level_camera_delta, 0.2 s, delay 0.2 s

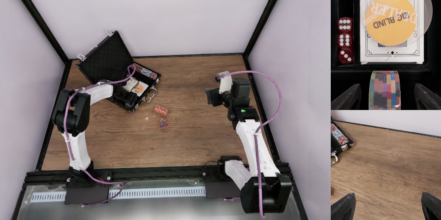R 208 692 492, -26 52 82, 95 0 30, 69. L -204 894 583, 23 90 36, 85 0 -53, 56. Camera 923, -1 87 49, 100 1 0

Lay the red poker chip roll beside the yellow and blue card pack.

R500500500500500500501 L501466503502501499501
